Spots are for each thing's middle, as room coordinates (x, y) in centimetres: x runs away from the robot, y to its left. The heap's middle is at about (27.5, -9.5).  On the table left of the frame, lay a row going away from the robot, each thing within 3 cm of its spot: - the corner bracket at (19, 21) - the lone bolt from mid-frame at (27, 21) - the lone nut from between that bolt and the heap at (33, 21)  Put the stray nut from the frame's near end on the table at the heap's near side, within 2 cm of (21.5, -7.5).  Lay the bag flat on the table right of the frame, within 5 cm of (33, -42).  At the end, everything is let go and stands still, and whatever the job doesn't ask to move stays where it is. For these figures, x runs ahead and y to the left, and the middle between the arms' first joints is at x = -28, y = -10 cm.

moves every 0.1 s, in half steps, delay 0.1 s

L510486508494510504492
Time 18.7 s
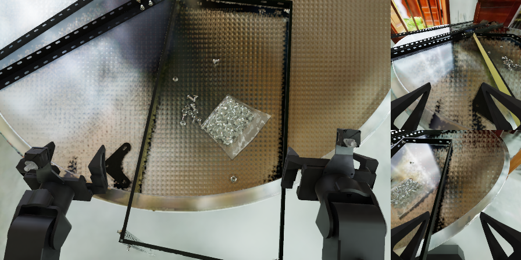C567 R550642297504562578600502493100e553640185 L437641301508535593600500491099e416639183

L518472518486520507492
L525454530487524510487
L520448534491522511491
L528470520487524510487
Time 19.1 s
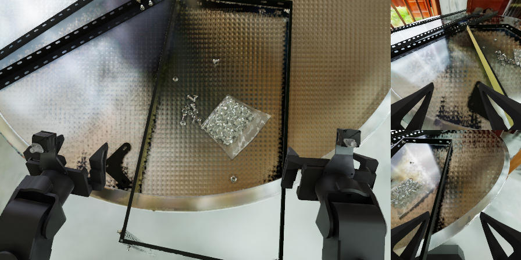C567 R550642297504562578600502493100e553640185 L441639304517547587598503479085e412638189

L528490510483524510492
L524498505480524511488
L523500507480524511492
L521502511479522513487
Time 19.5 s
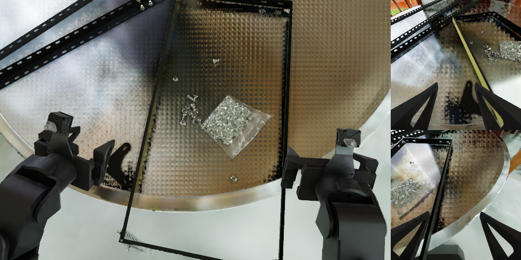C567 R550642297504562578600502493100e553640185 L448637304529560575592505461069e407636200

L520508508478522512491
L522508509478524511487
L518510509478524512492
L515516506477522514488
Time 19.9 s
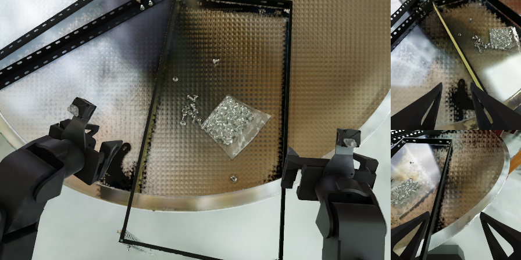C567 R550642297504562578600502493100e553640185 L453638304535573558583504444052e404633211

L514520503478520512492
L507518503486512507500
L496516498492502503500e472480516
L492516492495500502500e465482505
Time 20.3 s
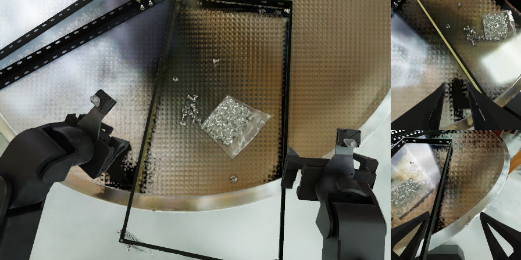C567 R550642297504562578600502493100e553640185 L457641304537581545576501435042e402630218

L489516491496502505500
L496510494
L500514489496500500500
L499518487e481490499
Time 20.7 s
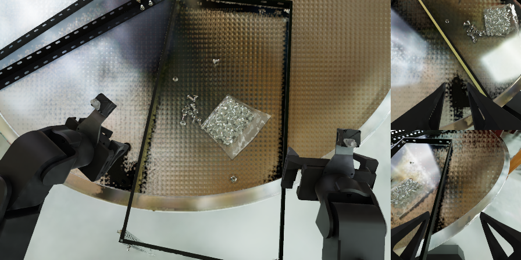C567 R550642297504562578600502493100e553640185 L456643303536582544576501435042e398628219

L499518487e476488501
L491512490496502505500
L493506495
L499504497
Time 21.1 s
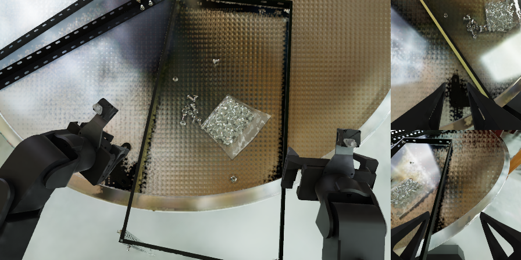C567 R550642297504562578600502493100e553640185 L456646302536583542576501435042e396626219

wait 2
L494508498498502499500
L491516496498504499500
L484526498497504501500
L480532496497504503500
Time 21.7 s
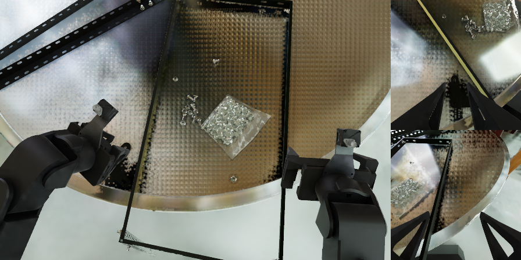C567 R550642297504562578600502493100e553640185 L456646302537583542574500433042e395626219

L485530494e477488499
L487524495e478488500
L491520496
L494514500
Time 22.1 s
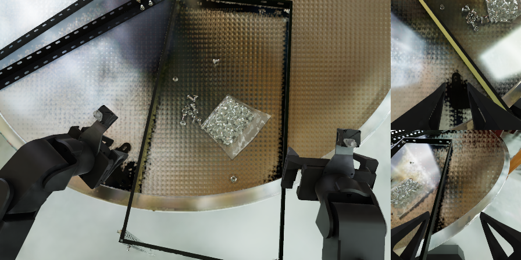C567 R550642297504562578600502493100e553640185 L454650301537583541573501432042e392624218

L494516498
L496516498
L495518496
L496520494
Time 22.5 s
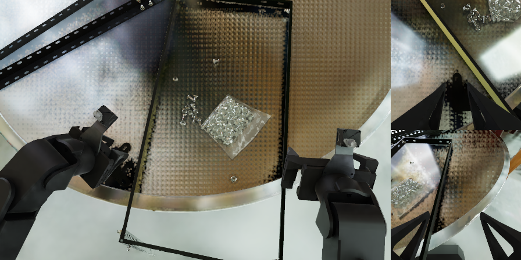C567 R550642297504562578600502493100e553640185 L454651302538583541573500432042e392624218

L496520494
L494520493
L496518494
L495520491
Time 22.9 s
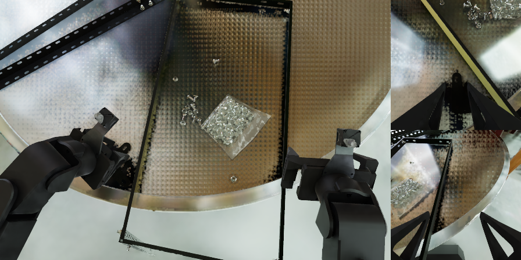C567 R550642297504562578600502493100e553640185 L454653302538583541573500432042e392624218

L495518491
L493520491
L495520491
L493520491
L493518491
L494520489
L495518491
L493520491
L495518491
L495518491
L495518491
L495518491
L495518491
L498512495
L500506496
L502506496496500500460
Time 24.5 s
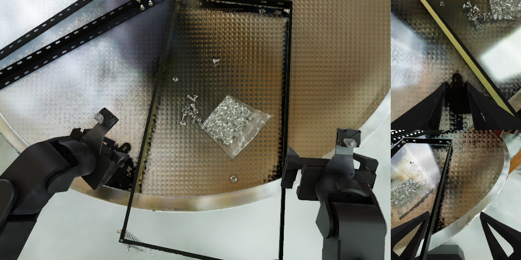C567 R550642297504562578600502493100e553640185 L454653302538583542573501432042e392624218

L502506496497500501460
L498506499497500501473
L498506499497500501482
L500506500498500499482
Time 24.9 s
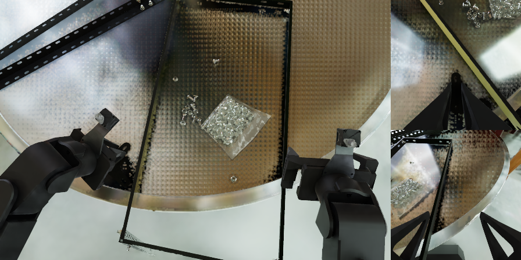C567 R550642297504562578600502493100e553640185 L454653301538583541573500431019e392624218

L500506500498500499482
L498506499
L498508499
L498506499
L498506499
L498506499
L498506499
L498506499
L497506501
L497506501
L498506499
L498506499
L498506499
L497506501
L498486506
L498466510
L497442518
L498420525
L474418532510498498490
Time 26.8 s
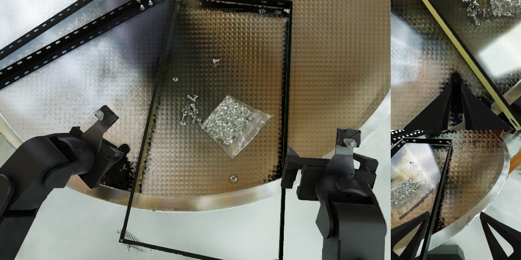C567 R550642297504562578600502493100e553640185 L454651301537586536573497431019e391623220

L449426535512496498490e453458520
L435448527507494503490e443452513
L428462527507496505490
L440472525504498500490
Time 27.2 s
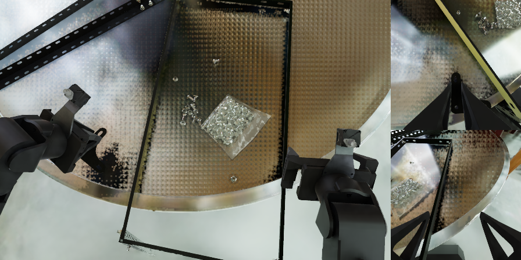C567 R550642297504562578600502493100e553640185 L444641306536585539575499434019e384617223

L430480527504496500490
L444478525506494500490
L444480525506494500490e466466503
L444484526505498498490e466464503
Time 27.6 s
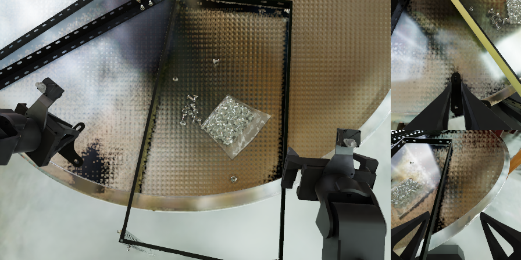C567 R550642297504562578600502493100e553640185 L434640309536584540576498435019e378612222

L415492528502496505490
L445490523504494502490
L454494522504494500490
L451498523
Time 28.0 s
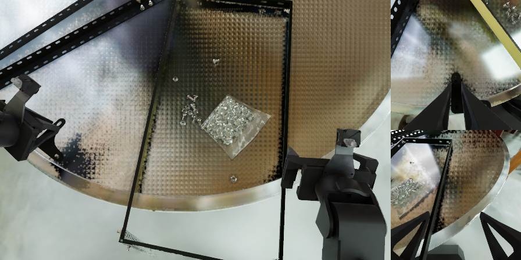C567 R550642297504562578600502493100e553640185 L423642312535585540577499436019e373607221

L440500525504494502490
L452500521504492502490
L481500516
L494502510
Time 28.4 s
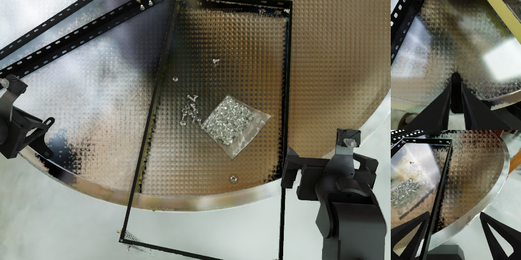C567 R550642297504562578600502493100e553640185 L415646314534585541579498438019e371606221

L499502508
L504502506
L506504507
L507506505
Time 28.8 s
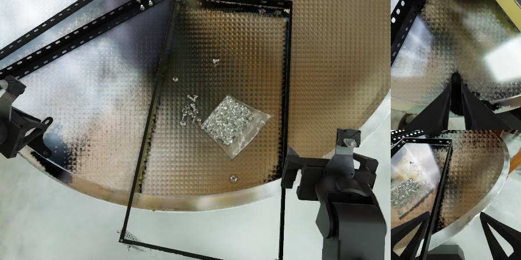C567 R550642297504562578600502493100e553640185 L413648315533584543579500439019e371606221

L506508502
L508510501
L508510501
L511506500
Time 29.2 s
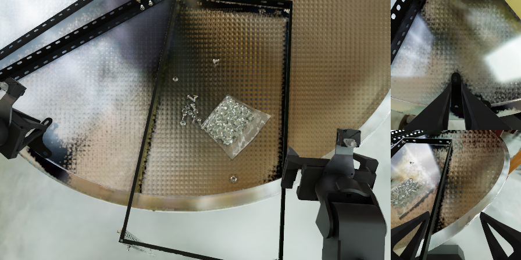C567 R550642297504562578600502493100e553640185 L411650315532584543580500440019e371606221

L514506502
L516508502
L517506501
L517502501
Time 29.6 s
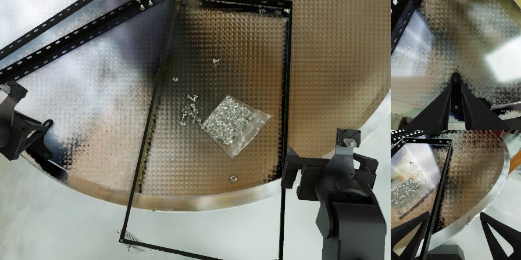C567 R550642297504562578600502493100e553640185 L411652315532584543580501440019e372606221

L515500500
L515498500501502498518
L515498500501502498518
L517498501501504498515
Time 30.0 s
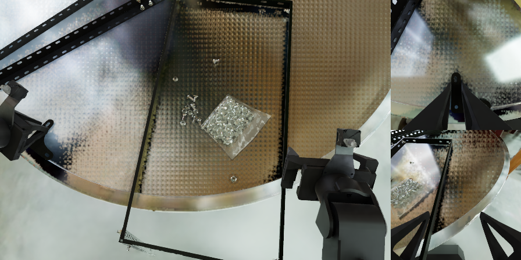C567 R550642297504562578600502493100e553640185 L411652315532584543580501440026e372606221

L517496501
L516496502
L516496502
L516496502
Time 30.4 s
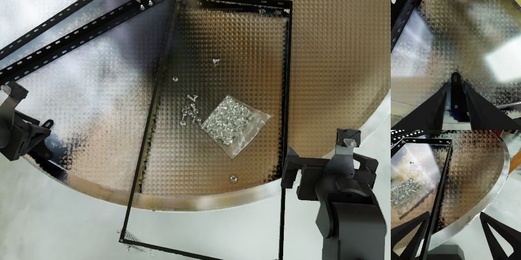C567 R550642297504562578600502493100e553640185 L411653315532584543580500439034e372606221

L516496502
L516496502
L516496502
L516496502
L514498502
L513498501
L509498499
L506498500
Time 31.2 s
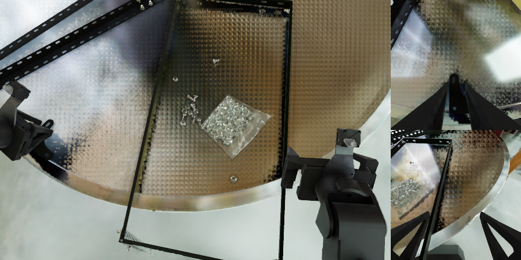C567 R550642297504562578600502493100e553640185 L412653315533584543579500439034e372606221

L506498502
L506498502
L506498500
L506500500
L506498500
L506498500
L506498500
L506498500
L507466509504500500500
L508436518507500499500
L537414541512498496500
L561404562519494497500
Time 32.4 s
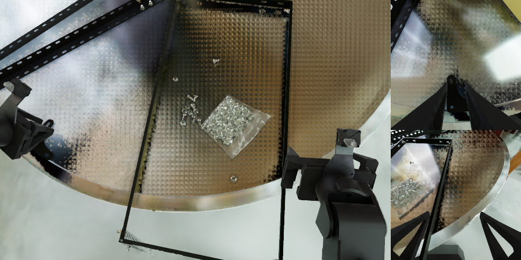C567 R550642297504562578600502493100e553640185 L414649316533585542579500439034e373607223

L583428556518496494500
L576458540510498496500
L561478530505496498500
L557480534507496499500
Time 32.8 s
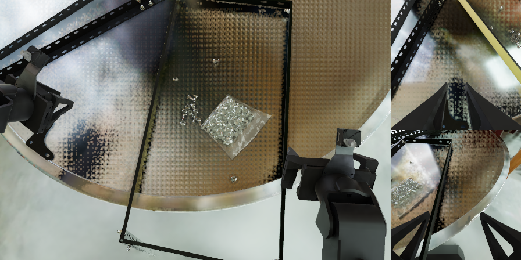C567 R550642297504562578600502493100e553640185 L429639325534580550581502442034e381609231

L561480536507496499500
L560482533505494498500
L560484533506496496500
L555488534505494498500
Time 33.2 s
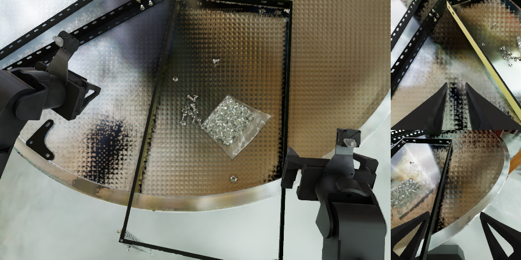C567 R550642297504562578600502493100e553640185 L444636331534577554583503444034e391612237

L554490537505492498500
L559490535505494498500
L557492534503494497500
L555492536503494497500
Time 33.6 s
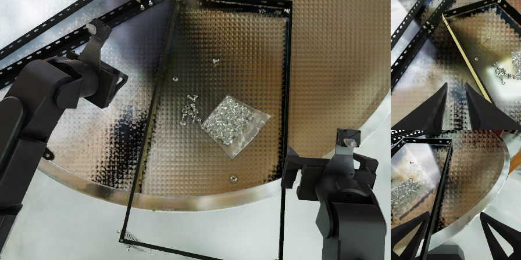C567 R550642297504562578600502493100e553640185 L457635337533575557584503447034e401614244

L554494537504494500500
L556494538505494498500
L555496536503494497500
L553498535503494499500
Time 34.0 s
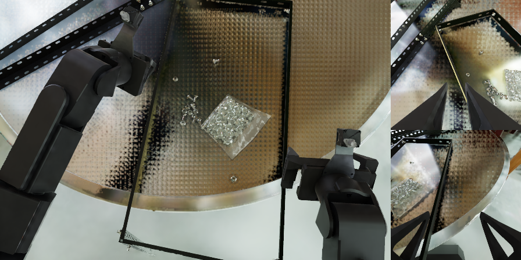C567 R550642297504562578600502493100e553640185 L471634343533572560586503449034e412613250

L552498537503492499500
L554500537503492499500
L555502536503494499500
L552504537503494499500
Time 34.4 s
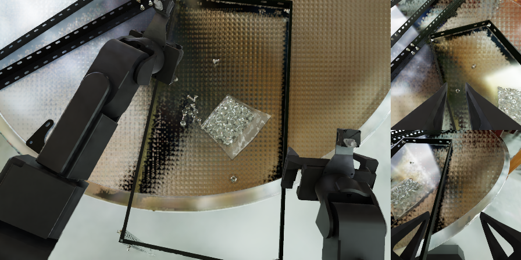C567 R550642297504562578600502493100e553640185 L485634349533570563588502452034e424611256

L549506538503492499500
L550508536501492498500
L551512534500494500500
L545514534502494501500
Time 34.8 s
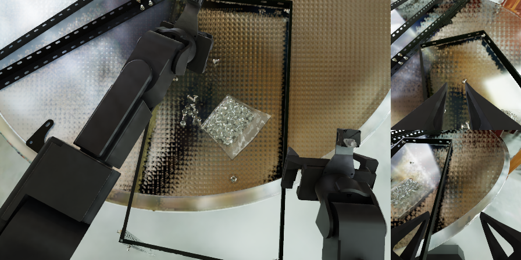C567 R550642297504562578600502493100e553640185 L497634355533568566589501454034e435607260

L531526526499492502500
L515536517497492501500
L502536512497494503500
L488532504495496502500
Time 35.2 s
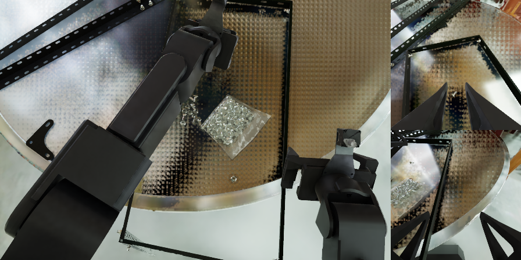C567 R550642297504562578600502493100e553640185 L509638359532566568590501456034e447600264

L482522501
L480518501497496501500
L481520499e488498504
L483526495e486500503
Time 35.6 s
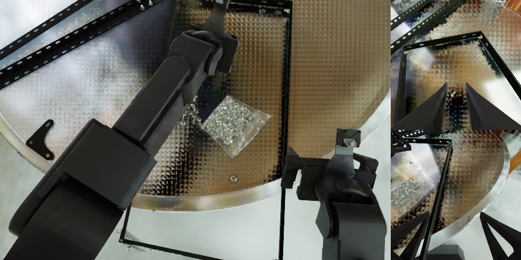C567 R550642297504562578600502493100e553640185 L509641358532567567590500457034e448600264

L475524498498498506500
L475522498
L474522500
L474522500
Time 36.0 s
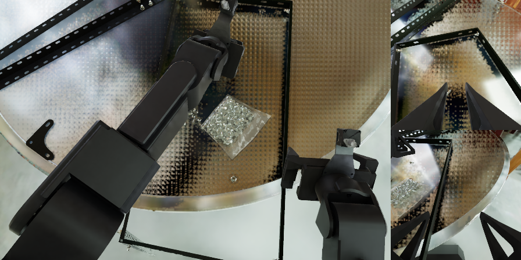C567 R550642297504562578600502493100e553640185 L511643357532568566590501456034e448599264

L473516502
L474510506
L474510506
L474510506
L474510506
L474510506
L474510506
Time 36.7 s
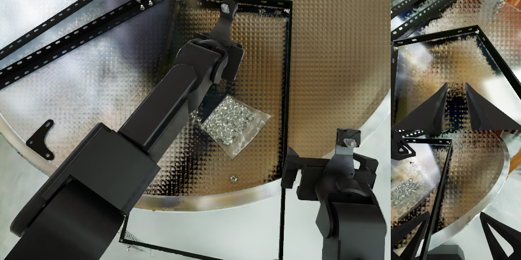C567 R550642297504562578600502493100e553640185 L511644356532568566590500456034e448600264

L479508504
L488506502
hold
hold
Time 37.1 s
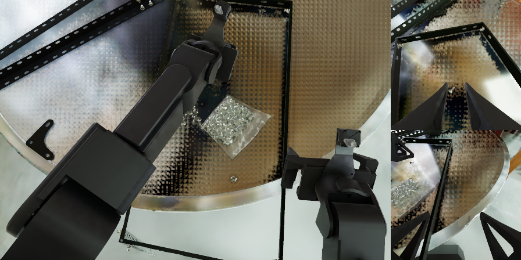C567 R550642297504562578600502493100e553640185 L508645357531569566590501457034e447600264

hold
L496506500
L491514501
L485524500
L483528499
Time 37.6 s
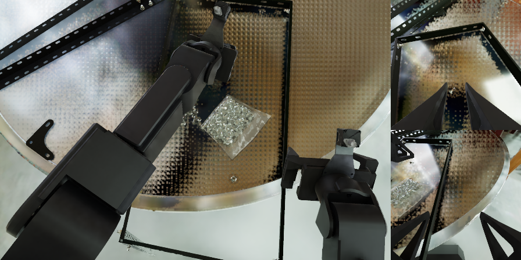C567 R550642297504562578600502493100e553640185 L508646357531568566590501457034e447600264

L486522498
L489516500
L496510500
L496510500
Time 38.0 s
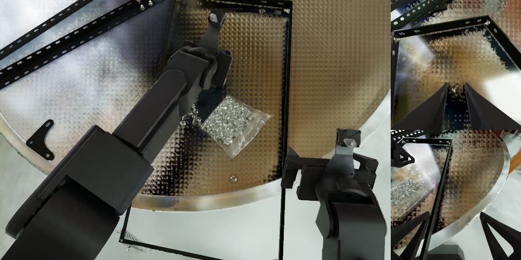C567 R550642297504562578600502493100e553640185 L506650357530569566590501457034e446601264

L496508500e497488507
L497508501e497488507
L491506505501502507500
L490506504
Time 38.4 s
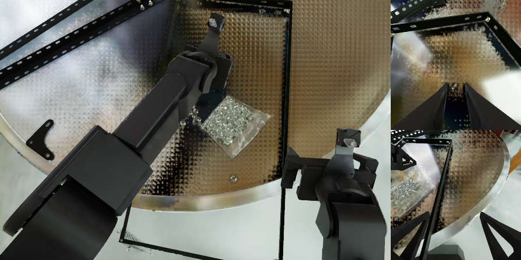C567 R550642297504562578600502493100e553640185 L506652356532569565590499457034e446600264

L494508500
L496510498
L496510498
L497510497
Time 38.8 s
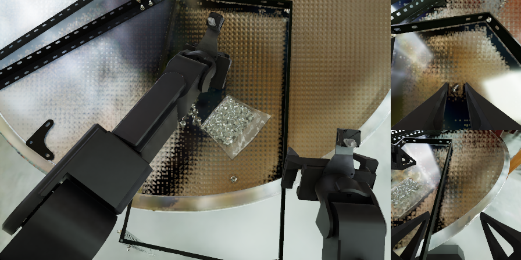C567 R550642297504562578600502493100e553640185 L506653356532568566590499457034e446600264

L497508497
L497508497
L497508497
L497508497
L497508497
L497508497
L497508497
L497508497
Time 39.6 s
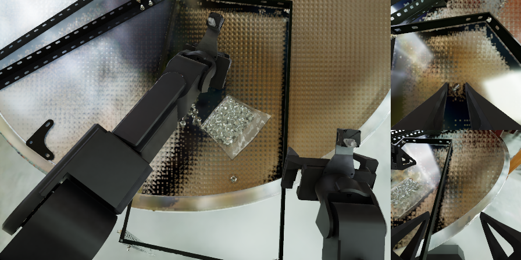C567 R550642297504562578600502493100e553640185 L506653357532568566590500457034e446600264

L497508497
L497508497
L497508497
L499506497
L501504498
L501504498499500502465
L501504498499500502465
L504504495498502499480
L505498498501502498485
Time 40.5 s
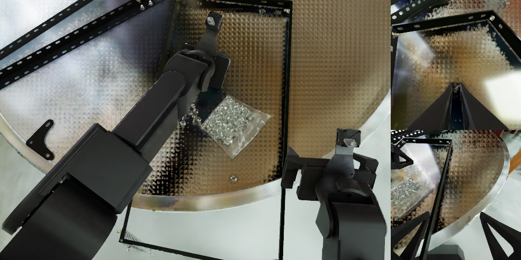C567 R550642297504562578600502493100e553640185 L505653357530569566591501458015e446600265

L503498497501502498485
L503498497501502498485
L503498497
hold
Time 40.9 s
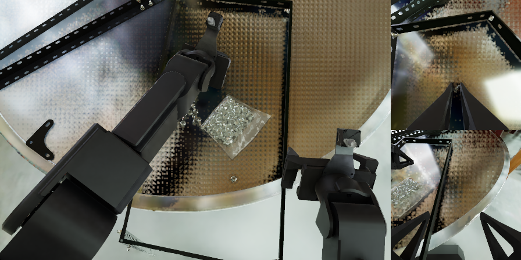C567 R550642297504562578600502493100e553640185 L505653357530569566591501458015e446600265

hold
hold
L503498497
hold
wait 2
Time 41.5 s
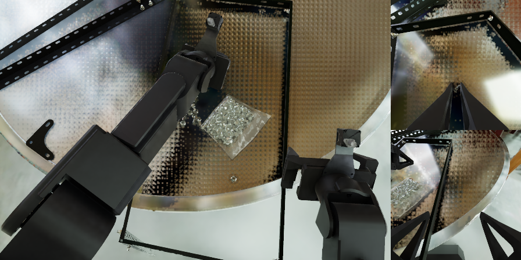C567 R550642297504562578600502493100e553640185 L505653356531569566590500457015e446600264

L501478507
L503458514
L484432513502498501490
L466410510503496499490
L449410507509496495490
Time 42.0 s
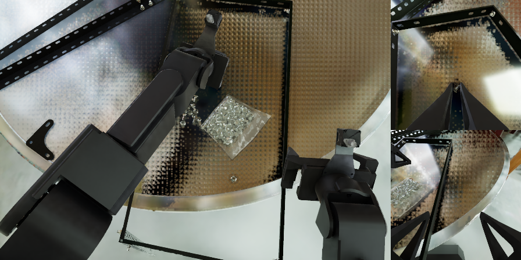C567 R550642297504562578600502493100e553640185 L502649355528573562591501458015e442601264

L442440493506498496490
L442460483503498497490
L463464491
L464460494506498496490
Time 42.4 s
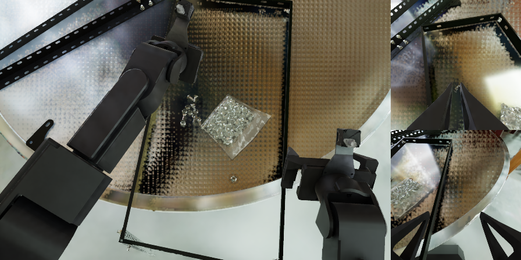C567 R550642297504562578600502493100e553640185 L489643352526574563592501461015e429606261

L454462490
L434470486503498497490
L447478493
L456474492503498497490
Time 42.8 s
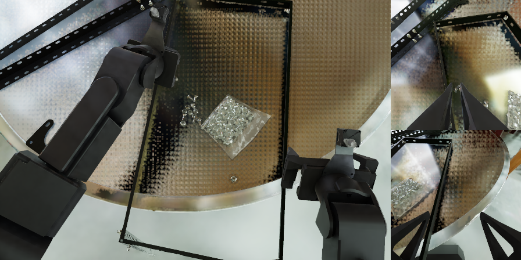C567 R550642297504562578600502493100e553640185 L480640349525574562593501462015e421609257

L455472488502498496490
L440476484503496499490
L444480494
L451480493
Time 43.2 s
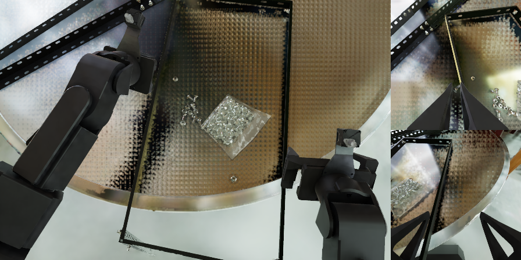C567 R550642297504562578600502493100e553640185 L467640345522575562594501465015e411611252

L453478487503498497490
L433482483
L449484492501498498490
L451484493503496499490
